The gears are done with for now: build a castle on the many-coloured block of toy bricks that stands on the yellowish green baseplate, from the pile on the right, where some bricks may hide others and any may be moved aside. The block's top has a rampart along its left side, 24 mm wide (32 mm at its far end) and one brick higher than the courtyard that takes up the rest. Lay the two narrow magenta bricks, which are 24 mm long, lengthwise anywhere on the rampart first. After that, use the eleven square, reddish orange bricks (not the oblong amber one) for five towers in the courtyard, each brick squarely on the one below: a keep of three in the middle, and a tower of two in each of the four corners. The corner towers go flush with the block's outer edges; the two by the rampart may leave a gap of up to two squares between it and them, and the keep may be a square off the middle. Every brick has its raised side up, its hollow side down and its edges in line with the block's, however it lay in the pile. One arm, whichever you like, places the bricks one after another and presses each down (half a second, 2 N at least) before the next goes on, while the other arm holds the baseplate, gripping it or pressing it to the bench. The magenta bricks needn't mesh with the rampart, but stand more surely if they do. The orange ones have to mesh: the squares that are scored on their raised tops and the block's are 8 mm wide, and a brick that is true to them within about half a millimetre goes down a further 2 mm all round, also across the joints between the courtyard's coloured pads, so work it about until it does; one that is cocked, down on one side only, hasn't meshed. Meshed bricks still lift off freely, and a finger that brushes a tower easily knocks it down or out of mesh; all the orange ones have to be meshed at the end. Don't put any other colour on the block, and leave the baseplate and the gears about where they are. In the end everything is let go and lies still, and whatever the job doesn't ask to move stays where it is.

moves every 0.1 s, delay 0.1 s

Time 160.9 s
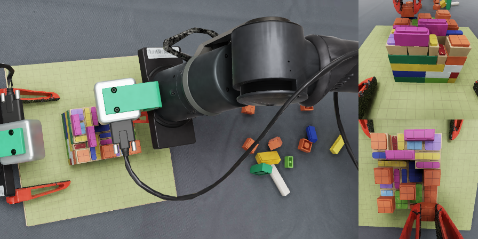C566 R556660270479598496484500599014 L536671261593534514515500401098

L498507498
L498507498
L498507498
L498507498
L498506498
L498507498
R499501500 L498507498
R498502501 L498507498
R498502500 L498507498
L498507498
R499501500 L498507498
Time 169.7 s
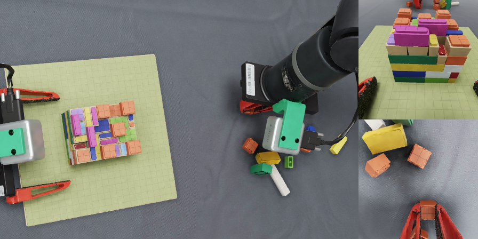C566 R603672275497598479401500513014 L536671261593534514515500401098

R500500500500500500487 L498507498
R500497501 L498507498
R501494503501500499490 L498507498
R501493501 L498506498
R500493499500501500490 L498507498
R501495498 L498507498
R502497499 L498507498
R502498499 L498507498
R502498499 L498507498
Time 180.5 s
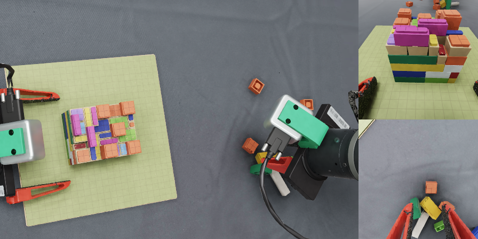C566 R605661259482598511557501582030 L536671261593534514515500401098

R501504501 L498507498
L498506498
L498507498
L498507498
L498507498
L498507498
L498507498
L498506498
L498507498
L498507498
L498507498
L498506498
R498510498 L498507498
R496520496499500499500 L498507498
R495523496 L498507498
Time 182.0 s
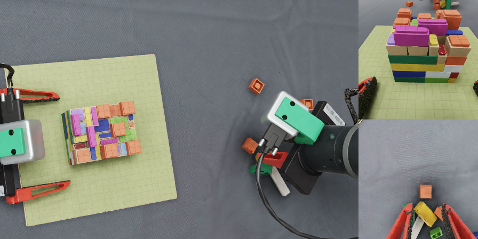C566 R605664260483598512557500582030 L536671261593534514515500401098

R495520500 L498507498
R496513502 L498507498
R497508502500499500500 L498507498
R497504502 L498507498
R498502501 L498507498
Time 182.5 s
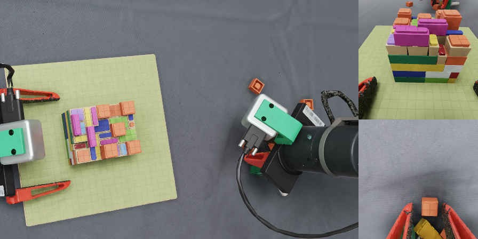C566 R604672261483598511557500582030 L536671261593534514515500401098

R498501501 L498507498
R499500501501501501500 L498507498
R499500501501501501470 L498507498
R500500500500500500470 L498507498
R500500499499500500484 L498507498
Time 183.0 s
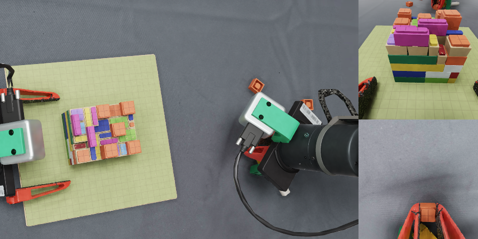C566 R603672261482598512556500583015 L536671261593534514515500401098

R501500499500501500487 L498507498
R501500500500501500487 L498507498
R500500500500500500487 L498507498
R500497500 L498506498
R500495501 L498507498
R501494501 L498507498
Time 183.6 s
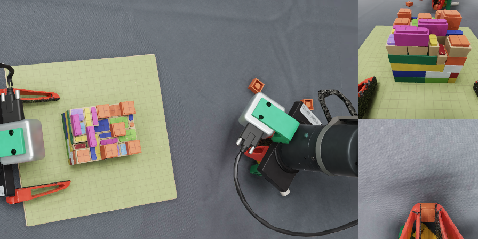C566 R603672261482598512557500582014 L536671261593534514515500401098

R502493500500500499490 L498506498
R503495500 L498506498
R502498500 L498507498
L498507498
L498507498
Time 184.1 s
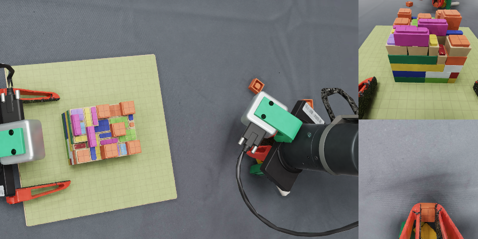C566 R603670261483598511557500582014 L536671261593534514515500401098

L498507498
L498506498
L498507498
L498507498
L498507498
L498506498
L498507498
L498507498
L498507498
R498489505501500501490 L498507498
R495478510502499501490 L498507498
R478470514503494500490 L498507498
R460469514503489500490 L498507498
R435471511501474501490 L498507498
R423475509500462500490 L498507498
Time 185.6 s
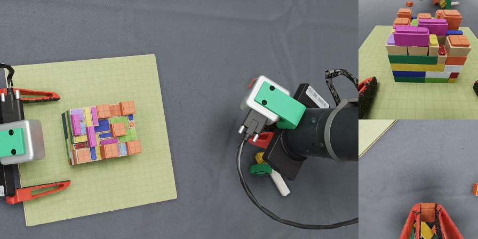C566 R595660265482598511547499588014 L536671261593534514515500401098

R417481509501460501490 L498507498
R416486505500459502490 L498507498
R426495502499470501490 L498507498
R435501501499482501490 L498507498
R452507499499490501490 L498507498
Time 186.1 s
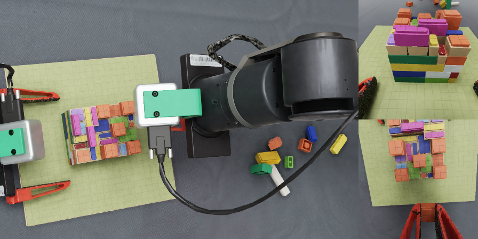C566 R561653268479598499490499600014 L536671261593534514515500401098

R465510498498495500490 L498507498
R478509498499497501490 L498507498
R485506499 L498507498
R490504500 L498507498
R492505501 L498507498
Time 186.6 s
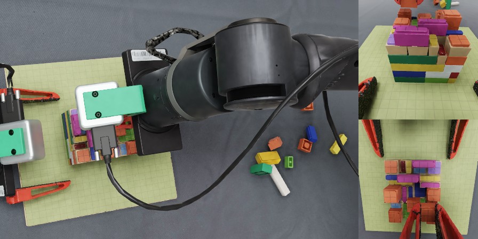C566 R550656268479598496484500599014 L536671261593534514515500401098

R494505500 L498506498
R495504499 L498506498
R495503499 L498507498
R494502500 L498507498
R495502499 L498507498
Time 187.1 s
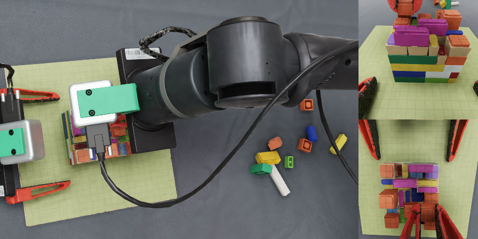C566 R549658269479598496484500599014 L536671261593534514515500401098

R495501499 L498507498
R496501499 L498507498
R496501499 L498507498
R496501499 L498507498
R497501499 L498506498
L498507498
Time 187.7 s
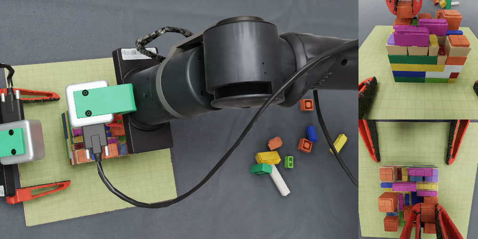C566 R548658269479598496483500599014 L536671261593534514515500401098

L498507498
L498507498
L498507498
L498507498
L498507498
L498507498
R500501501 L498507498
R499502502 L498507498
R499503502 L498507498
R498503501 L498507498
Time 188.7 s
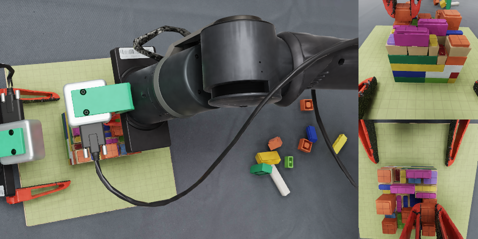C566 R548658269479598496483500599014 L536671261593534514515500401098

R499502500 L498506498
L498506498
R499502500 L498507498
R499502501 L498507498
R498502501 L498507498
L498507498
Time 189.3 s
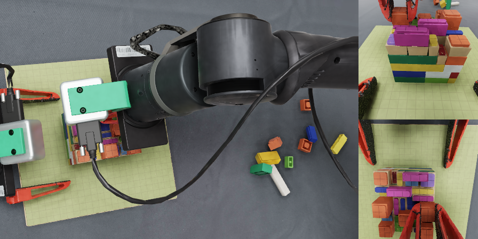C566 R547659270479598496483500599014 L536671261593534514515500401098

R498501501 L498507498
R498501501 L498506498
R499502501 L498507498
R500504501 L498507498
R501505501 L498507498
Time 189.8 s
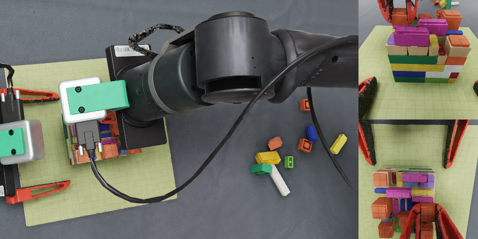C566 R547659270479598496483500599014 L536671261593534514515500401098

R502507500 L498507498
R502507500 L498507498
R501506500 L498507498
R501506500 L498507498
R501506500 L498507498
R501506500 L498507498
R501506500 L498507498
R501506500 L498507498
R501506500 L498506498
R501506500 L498506498
R501506500 L498507498
R501506500 L498507498
R501506500 L498506498
R501506500 L498507498
R500502500 L498507498
R500498500 L498506498
R500499500500501500517 L498506498
R501499501500501500517 L498507498
R501499501501500500513 L498507498
L498507498
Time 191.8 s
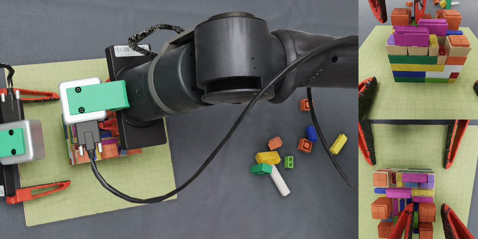C566 R547659270479598496483500598029 L536671261593534514515500401098

L498507498
L498507498
L498507498
R501496501 L498506498
R501494502 L498507498
R501490502 L498507498
R502486504 L498506498
